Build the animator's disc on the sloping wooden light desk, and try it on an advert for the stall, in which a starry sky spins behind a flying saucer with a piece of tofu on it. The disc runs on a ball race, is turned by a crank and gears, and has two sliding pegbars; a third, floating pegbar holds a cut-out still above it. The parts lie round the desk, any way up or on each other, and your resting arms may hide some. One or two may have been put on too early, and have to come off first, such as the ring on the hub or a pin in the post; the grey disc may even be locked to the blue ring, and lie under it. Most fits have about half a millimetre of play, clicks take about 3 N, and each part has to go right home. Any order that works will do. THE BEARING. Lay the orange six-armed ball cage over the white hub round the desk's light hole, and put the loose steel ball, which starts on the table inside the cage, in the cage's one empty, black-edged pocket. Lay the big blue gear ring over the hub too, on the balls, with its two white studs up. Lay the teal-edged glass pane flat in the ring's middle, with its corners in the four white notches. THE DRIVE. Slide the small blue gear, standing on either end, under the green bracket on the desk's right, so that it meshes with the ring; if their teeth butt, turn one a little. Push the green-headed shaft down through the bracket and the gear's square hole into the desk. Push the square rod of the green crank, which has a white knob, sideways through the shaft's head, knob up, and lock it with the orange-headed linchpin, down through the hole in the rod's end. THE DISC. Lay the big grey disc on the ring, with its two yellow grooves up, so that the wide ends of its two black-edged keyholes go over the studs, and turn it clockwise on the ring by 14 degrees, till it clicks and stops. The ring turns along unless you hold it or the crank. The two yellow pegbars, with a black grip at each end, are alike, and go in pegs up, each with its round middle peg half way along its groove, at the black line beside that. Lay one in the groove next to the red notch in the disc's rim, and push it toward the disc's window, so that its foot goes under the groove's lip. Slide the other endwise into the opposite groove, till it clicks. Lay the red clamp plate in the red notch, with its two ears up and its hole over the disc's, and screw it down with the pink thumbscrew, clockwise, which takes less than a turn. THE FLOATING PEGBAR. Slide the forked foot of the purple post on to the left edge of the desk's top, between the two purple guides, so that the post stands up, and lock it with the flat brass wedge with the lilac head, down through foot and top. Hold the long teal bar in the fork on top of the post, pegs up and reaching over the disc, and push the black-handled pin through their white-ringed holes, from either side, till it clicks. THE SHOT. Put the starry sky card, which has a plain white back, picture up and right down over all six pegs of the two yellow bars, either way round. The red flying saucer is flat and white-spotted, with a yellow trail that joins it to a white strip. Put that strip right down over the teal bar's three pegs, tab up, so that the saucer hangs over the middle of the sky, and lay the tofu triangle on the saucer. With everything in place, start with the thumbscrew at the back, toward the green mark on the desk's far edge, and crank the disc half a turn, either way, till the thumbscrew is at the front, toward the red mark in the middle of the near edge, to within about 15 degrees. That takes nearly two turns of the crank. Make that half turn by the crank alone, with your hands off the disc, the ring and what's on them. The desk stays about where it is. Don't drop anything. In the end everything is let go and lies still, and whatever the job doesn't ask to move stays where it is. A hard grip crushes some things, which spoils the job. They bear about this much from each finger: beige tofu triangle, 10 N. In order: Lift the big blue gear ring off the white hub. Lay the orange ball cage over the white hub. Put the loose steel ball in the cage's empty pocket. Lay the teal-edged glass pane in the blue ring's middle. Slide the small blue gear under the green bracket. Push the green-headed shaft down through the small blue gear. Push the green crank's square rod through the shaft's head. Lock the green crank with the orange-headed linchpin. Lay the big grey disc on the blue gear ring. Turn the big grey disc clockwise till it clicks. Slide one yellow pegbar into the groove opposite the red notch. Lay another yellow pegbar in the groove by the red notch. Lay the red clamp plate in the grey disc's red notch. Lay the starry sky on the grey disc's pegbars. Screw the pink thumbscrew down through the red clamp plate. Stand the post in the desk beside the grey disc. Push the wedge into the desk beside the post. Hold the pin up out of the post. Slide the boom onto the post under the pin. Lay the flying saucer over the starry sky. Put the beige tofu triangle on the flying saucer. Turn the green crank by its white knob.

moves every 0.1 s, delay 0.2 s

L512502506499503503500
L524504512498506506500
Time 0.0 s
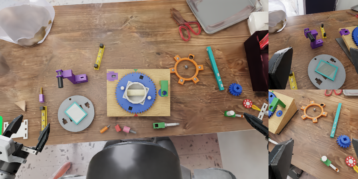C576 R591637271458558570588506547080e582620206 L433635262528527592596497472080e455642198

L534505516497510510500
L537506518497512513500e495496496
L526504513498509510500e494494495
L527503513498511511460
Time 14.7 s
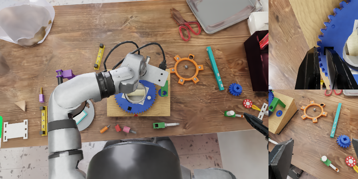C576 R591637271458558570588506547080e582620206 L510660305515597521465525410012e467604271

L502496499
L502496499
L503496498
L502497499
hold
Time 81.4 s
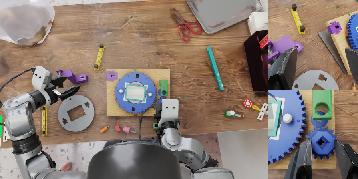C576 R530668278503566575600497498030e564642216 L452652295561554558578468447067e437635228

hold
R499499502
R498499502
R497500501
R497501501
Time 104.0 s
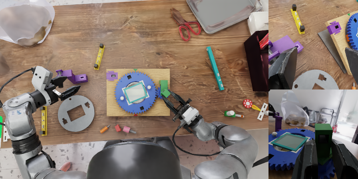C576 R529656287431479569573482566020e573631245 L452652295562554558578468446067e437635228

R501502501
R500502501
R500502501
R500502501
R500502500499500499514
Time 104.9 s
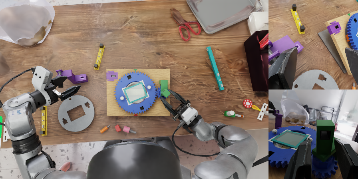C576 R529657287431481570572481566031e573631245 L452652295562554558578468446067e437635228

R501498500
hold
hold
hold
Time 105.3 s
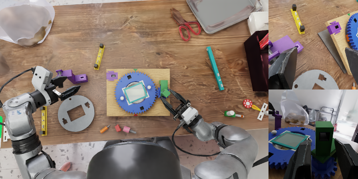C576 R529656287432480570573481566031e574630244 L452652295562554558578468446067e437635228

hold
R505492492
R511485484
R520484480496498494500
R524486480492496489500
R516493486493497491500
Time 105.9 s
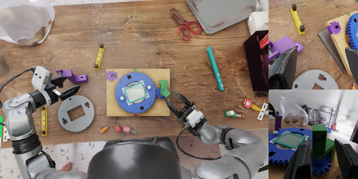C576 R534652283431483570572480566031e579625242 L452652295562554558578468446067e437635228

R514501489491498491500
R519504492489498488500
R528506493487498483507
R528509492485499482507e508467492
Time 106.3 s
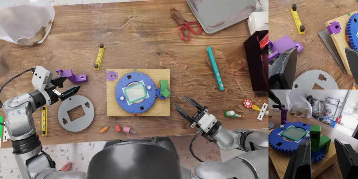C576 R541650279426500567565475572031e585613241 L452652295562554558578468446067e437635228

R528511491485499482500e506469490
R528511494486499482500
R527511494486498482500
R530512493485499482500
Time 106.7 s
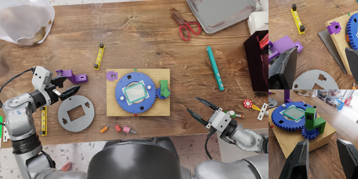C576 R551652277426526562556472578038e588600239 L452652295562554558578468446067e437635228

R530514492485499481500
R530514493485499481500
R530514494485499481500
R530514494485499481500
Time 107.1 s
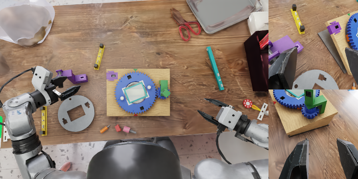C576 R561654275433551553545471584038e587592236 L452652295562554558578468446067e437635228

R530514495486499481500
R530512496487499481500
R530512496487498481500
R530512495487498481500
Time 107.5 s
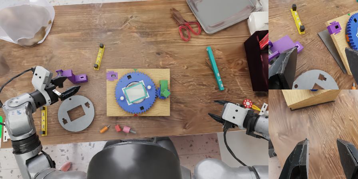C576 R570658273445572542537476590038e587587232 L452652295562554558578468446067e437635228

R530512496487498481500
R531512497487498480500
R531512498487497480500
R531513498488497480500
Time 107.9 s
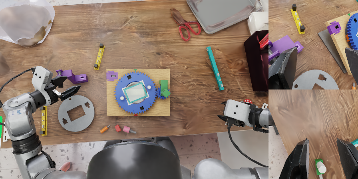C576 R580662272462588528529482594038e586585232 L452652295562554558578468446067e437635228

R531514498488497480500
R531514499489498480500
R528513500490498482500
R526512500492498484500
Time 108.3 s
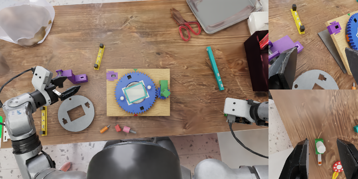C576 R589667271482597513520491597038e587587235 L452652295562554558578468446067e437635228

R518507501496499490500
R514508502497500492500
R512509501497500494500
R511510500497500494500
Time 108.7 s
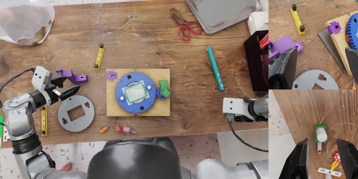C576 R594670271494600506517495598038e586589238 L452652295562554558578468446067e437635228

R510509499498501495500
R508508500499501497500
R507507500
R506506500
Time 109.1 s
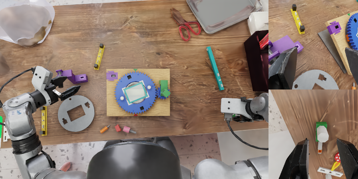C576 R596674270498600502516498599038e586591241 L452652295562554558578468446067e437635228

R504507500
R504507501
R503505501e501506499
R503502501e502504497
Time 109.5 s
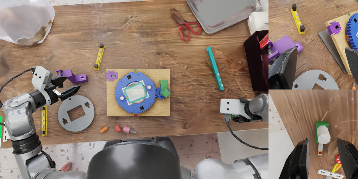C576 R596676270499600502515498599038e586593242 L452652295562554558578468446067e437635228

R503498506
R503496508502500498500
R504498503
R504498501
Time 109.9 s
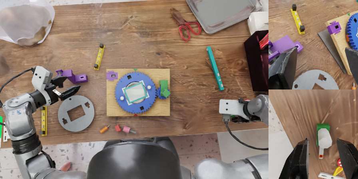C576 R596677270498600503516498599038e586594242 L452652295562554558578468446067e437635228

R503498502
R502499501
hold
hold
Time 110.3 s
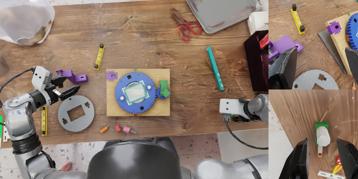C576 R597677270500600503516498599038e586594242 L452652295562554558578468446067e437635228

hold
R501505501
R502510500501501500500
R501512499
R499511498
R499508498
R499508497
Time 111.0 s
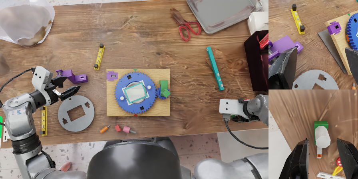C576 R598680271501600503516496599038e586596243 L452652295562554558578468446067e437635228

R498508497
R498509497
R498509497
R498507497
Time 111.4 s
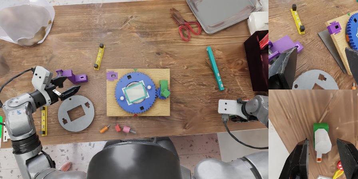C576 R598682271501600503516496599038e586598244 L452652295562554558578468446067e437635228

R498505497
R498503497
R498503496
R498503496
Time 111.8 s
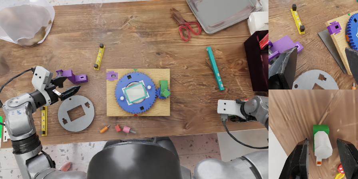C576 R598683271501600504516496599038e586599244 L452652295562554558578468446067e437635228

R498503496499501501462
R499502498499501501462
R499501498499501500477
R499501499499500500482
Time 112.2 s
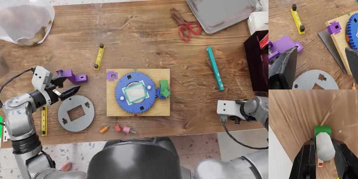C576 R598684271500600503517497598019e586599244 L452652295562554558578468446067e437635228

R499501499499500500482
R499501499500500500482
hold
hold
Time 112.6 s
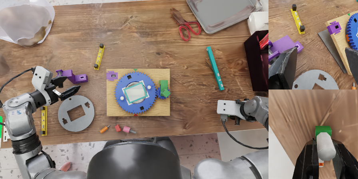C576 R598684271501600503518497598019e586599244 L452652295562554558578468446067e437635228

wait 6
R496492497499496500490
R493484496500493500490
R489482495500485498490
R487485494500480496490
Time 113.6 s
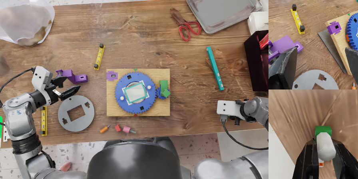C576 R596681270499600504515496599019e586597243 L452652295562554558578468446067e437635228

R484489494500476496490
R484489495501476496490
R485490496502475496490
R484490498502475496490
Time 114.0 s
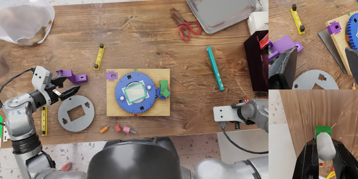C576 R591677267502600503490497599019e587592240 L452652295562554558578468446067e437635228

R484490498502475496490
R484489499502475496490
R484489500502475496490
R483490500502475496490
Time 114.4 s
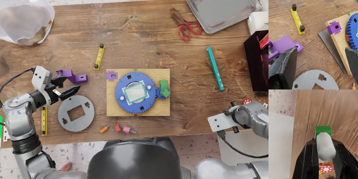C576 R586673266505600507463496593019e587589237 L452652295562554558578468446067e437635228

R483489501503475496490
R483489502503474497490
R483489502502474497490
R483490502502474497490
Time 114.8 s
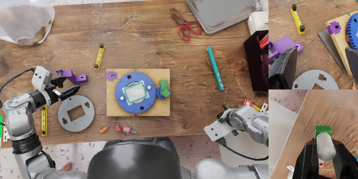C576 R580670265506599509438496579019e587587234 L452652295562554558578468446067e437635228

R483490502502474496490
R483490503503474496490
R483489503503475496490
R483489503503475497490
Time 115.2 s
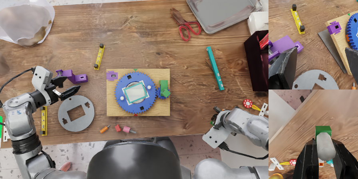C576 R574667265506599512418498557019e586585233 L452652295562554558578468446067e437635228

R483489503502474497490
R483490503502474496490
R483490503503474496490
R483491503503475496490
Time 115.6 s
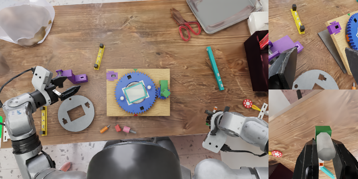C576 R568664265506599515405500532019e586585233 L452652295562554558578468446067e437635228

R482491504502474497490
R482491504502474497490
R482491505502474497490
R483491505503475496490
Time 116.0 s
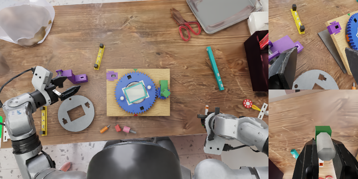C576 R562662265504598518400503504019e586585234 L452652295562554558578468446067e437635228

R483491505503475496490
R483491505503475496490
R482492506502474497490
R482492507502474497490
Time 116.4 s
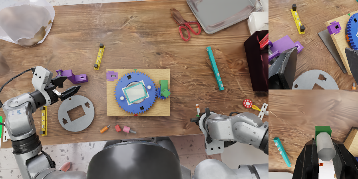C576 R556659266502598520403507475019e586586237 L452652295562554558578468446067e437635228

R483493509503475496490
R483493510503476496490e499513516
R484494510503479497490e498515516
R484492514504482498490
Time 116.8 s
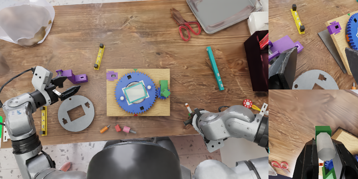C576 R549658266500598520415510448019e585588243 L452652295562554558578468446067e437635228

R485491518506485499490
R488496512503488499490
R492498509502493499490
R494497510503496499490
